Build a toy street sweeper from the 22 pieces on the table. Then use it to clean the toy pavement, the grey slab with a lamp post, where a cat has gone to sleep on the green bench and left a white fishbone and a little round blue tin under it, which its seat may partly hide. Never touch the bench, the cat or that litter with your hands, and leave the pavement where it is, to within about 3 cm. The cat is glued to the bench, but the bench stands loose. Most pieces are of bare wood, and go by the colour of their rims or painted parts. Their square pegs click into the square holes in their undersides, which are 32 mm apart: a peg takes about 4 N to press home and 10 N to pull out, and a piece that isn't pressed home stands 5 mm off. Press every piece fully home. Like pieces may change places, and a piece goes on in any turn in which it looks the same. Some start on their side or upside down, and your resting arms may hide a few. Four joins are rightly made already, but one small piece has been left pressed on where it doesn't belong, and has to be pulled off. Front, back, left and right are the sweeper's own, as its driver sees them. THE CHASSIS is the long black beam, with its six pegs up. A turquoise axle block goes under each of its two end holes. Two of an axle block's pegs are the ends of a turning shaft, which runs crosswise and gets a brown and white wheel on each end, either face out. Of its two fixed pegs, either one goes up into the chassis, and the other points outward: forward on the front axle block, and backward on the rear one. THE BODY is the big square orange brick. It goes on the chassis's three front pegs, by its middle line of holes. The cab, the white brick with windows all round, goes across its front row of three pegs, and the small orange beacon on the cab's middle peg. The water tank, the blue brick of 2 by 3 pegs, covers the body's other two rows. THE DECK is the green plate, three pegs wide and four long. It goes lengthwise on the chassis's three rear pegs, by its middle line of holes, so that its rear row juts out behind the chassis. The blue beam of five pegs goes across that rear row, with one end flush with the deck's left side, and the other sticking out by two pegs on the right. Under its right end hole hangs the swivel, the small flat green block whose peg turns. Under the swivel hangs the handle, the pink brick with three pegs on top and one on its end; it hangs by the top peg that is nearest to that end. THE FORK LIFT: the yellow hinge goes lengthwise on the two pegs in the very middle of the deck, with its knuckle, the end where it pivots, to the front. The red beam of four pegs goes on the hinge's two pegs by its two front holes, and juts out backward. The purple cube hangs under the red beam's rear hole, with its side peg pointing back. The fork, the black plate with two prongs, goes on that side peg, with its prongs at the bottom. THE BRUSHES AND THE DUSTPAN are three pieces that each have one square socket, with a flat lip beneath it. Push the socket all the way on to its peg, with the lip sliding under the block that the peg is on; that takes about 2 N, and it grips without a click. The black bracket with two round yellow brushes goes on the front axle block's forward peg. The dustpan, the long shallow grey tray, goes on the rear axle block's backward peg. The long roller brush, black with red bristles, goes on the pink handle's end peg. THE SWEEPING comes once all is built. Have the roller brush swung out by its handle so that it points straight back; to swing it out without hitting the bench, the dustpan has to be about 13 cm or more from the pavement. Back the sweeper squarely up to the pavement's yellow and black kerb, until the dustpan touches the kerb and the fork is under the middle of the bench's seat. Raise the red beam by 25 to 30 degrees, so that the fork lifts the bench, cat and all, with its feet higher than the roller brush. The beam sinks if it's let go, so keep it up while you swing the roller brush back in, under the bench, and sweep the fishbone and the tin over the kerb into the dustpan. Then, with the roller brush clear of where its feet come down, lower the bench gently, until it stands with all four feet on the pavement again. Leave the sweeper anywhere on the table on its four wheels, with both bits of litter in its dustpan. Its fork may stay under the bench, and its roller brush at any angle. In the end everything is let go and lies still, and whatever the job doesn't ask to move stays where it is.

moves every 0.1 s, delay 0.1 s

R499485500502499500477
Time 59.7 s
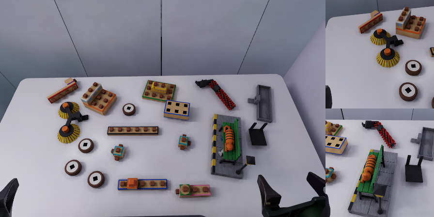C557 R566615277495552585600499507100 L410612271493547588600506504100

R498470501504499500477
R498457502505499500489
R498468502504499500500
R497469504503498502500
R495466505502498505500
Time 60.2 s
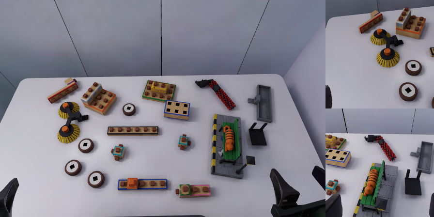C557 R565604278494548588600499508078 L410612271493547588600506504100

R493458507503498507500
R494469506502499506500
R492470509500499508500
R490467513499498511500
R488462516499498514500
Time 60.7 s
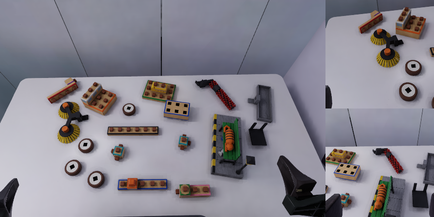C557 R563590280489545589599506510078 L410612271493547588600506504100

R485464520497498518500
R483466524495498520500
R487476519496499516500
R486480521495499516500
R484481524493499518500
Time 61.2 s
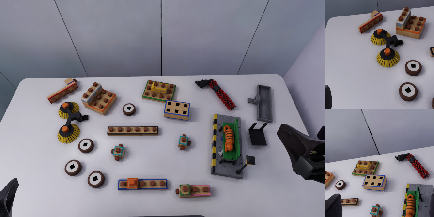C557 R557578287477546586595528511078 L410612271493547588600506504100

R482481529491499521500
R481484530489500522500
R481488531488501522500
R480490531488501522500
R480493531488501521500
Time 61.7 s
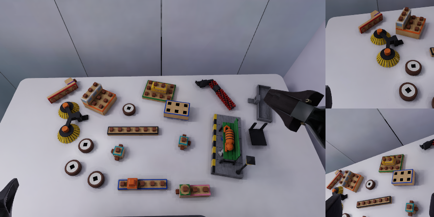C557 R549573297464551578584554505078 L410612271493547588600506504100

R480495530487501521500
R480498530486502520500
R480500530486502520500
R480503530485503519500
R480504530485503518500
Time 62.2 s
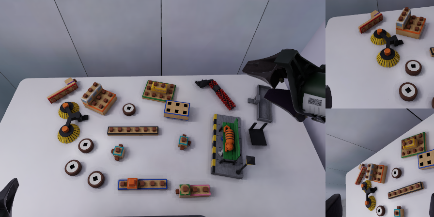C557 R541573309451555568567574489078 L410612271493547588600506504100

R480506529484503518500
R480508529484504517500
R481509526484504516500 L502489510496502501460
R482510525485504514500 L504479520492504503460
R486506520489503512500 L504475522491504503461
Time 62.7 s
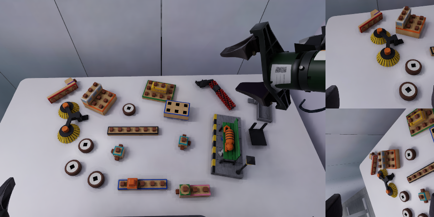C557 R533579319441559556549581466078 L410611272493549587600507504076

R487506519489503511500 L506474529491505503480
R487508519489503511500 L508476534491506502492
R487508519489504510500 L509478537491506502500
R486510519488504510500 L509481540491506501500
R486511519488504510500 L508485543491506502500
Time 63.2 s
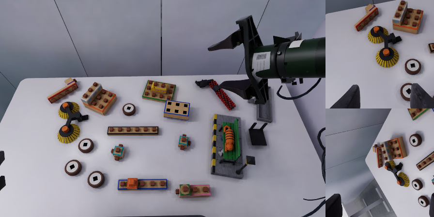C557 R527584326436559548536579450078 L412602283495562579599512497046

R487511519488504510500 L509487544492506501500
R487513519488504509500 L509491546492506501500
R486513519488504509500 L509495547492505500500
R486514519488505509500 L508498547493505500500
R487516519487505509500 L509502546493505501500
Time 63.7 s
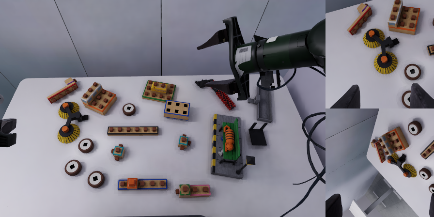C557 R522590332431560541524572435078 L414598300498572569598514488046

R487517519487505509500 L509504546493505500500
R487517519487505509500 L509506546493505500500
R486519518487505508500 L509510545494505500500
R487520518487505508500 L509514545494505500500
R487521518487506508500 L509514543494505500500
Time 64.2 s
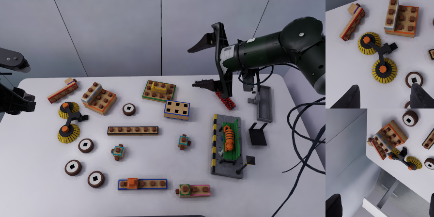C557 R517599339428560534513560421078 L415602318501580560597514480046

R487522518486506507500 L510517542494504500500
R487524518486506507500 L510519541494504499500
R488525517486506507500 L510521540494504499500
R488528517486506506500 L510523539495505499500
R488530516486506506500 L510526537495505499500
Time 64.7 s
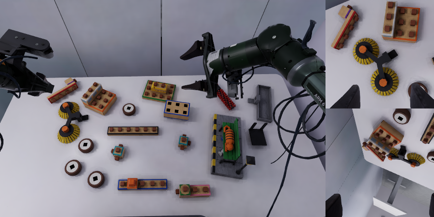C557 R512610345425561527502543410078 L417611334503586551596512474046

R488531516486506505500 L510527536495504499500
R489534516486506505500 L510528534495504499500
R489536516487507504500 L510530533495503499500
R490538515487507504500 L510531532495504499500
R491540514488506503500 L511532530495504499500
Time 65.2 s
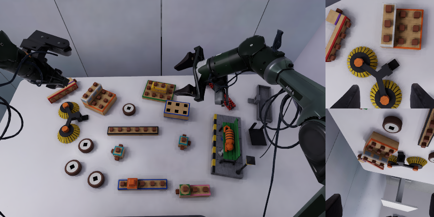C557 R508625350424562521493524403078 L419623347505590543594510469046

R493541512488506502500 L511533528495504499500
R494541512489505502500 L511534527496504499500
R495527508492504501500 L509523519497503499500
R497527507494503500500 L509524518497503499500
R498530507494503500500 L509528519497503498500
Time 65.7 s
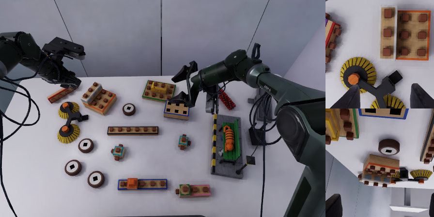C557 R506642354425564517486510401078 L420636356506593535593508464046

R498536507494503499500 L510533519496503498500
R498529506495503500500 L509527515497502498500
R499524505497501499500 L508522512498502499500
R500520504 L508518511499502499500
R501519503499500499500 L508517511
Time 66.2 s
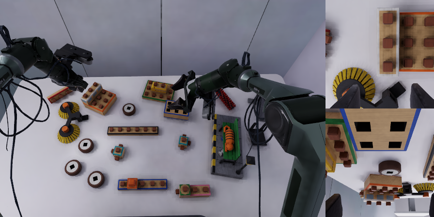C557 R506654355427567514483503401078 L421647361507595530592505461046

R501517503 L508516509499502499500
R501514503499500499500 L508513508
R501512502 L508510507499501498500
R501510502 L508509506
R501509502500500499500 L507508506
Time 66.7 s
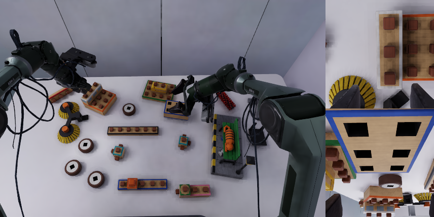C557 R507660356428568513484502401078 L422653364507596528591505460046

R501509503 L507509505499501499500
R501509502 L507508506
R501506502 L506506505
R500503502 L506503503
R500501501 L506501502
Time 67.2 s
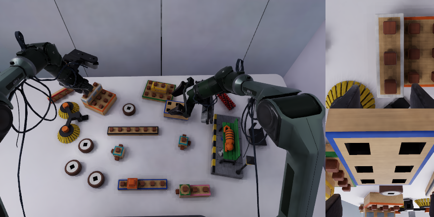C557 R507664356429569513484502401078 L422656365508596526591504460046

L506501502
L506501502
L506501502
L505501501
L503500500
L502500500
hold
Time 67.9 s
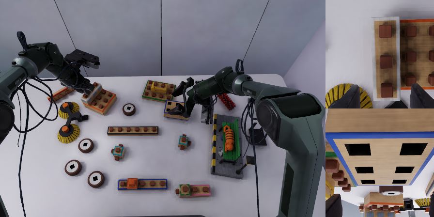C557 R507664356429569513484502401078 L424656365508596526591503459046

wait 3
R493506502 L501506501
R487513503500501500500 L502511502500501499500
R483517504 L503516502
R481517503 L503518501
R485511502 L501514499
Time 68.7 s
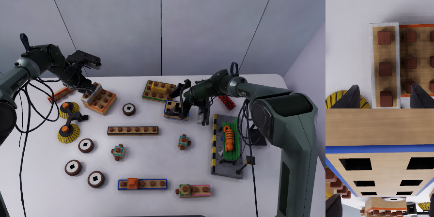C557 R504668357429569514482501402078 L425659367510596528591503458046

R490507501 L501514499
R493504501 L501514500
R494503501 L502515500
R494503501 L502514499
R495502500 L501511499
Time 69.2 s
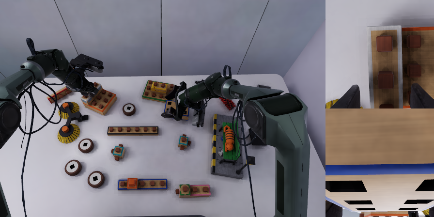C557 R501671358429569514482501402078 L425663368510596528591503458046

R496501500 L501510499
R497500500 L500511499
R498500500 L501511499
R498500499 L501508499
R498500499 L501505498
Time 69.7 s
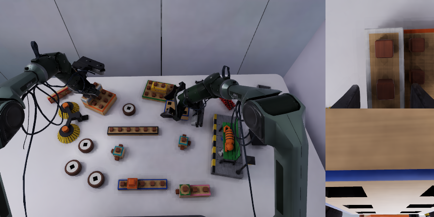C557 R500672358429569514482502402078 L426667369510596528591503458046

R498500499500500500460 L500503498499501500460
R499500499500500500460 L500503498499500500460
R500500499500500500460 L499502498499500500469
R500500499500500500460 L499503498499500500470
R500500499500500500460 L499502498499500500470
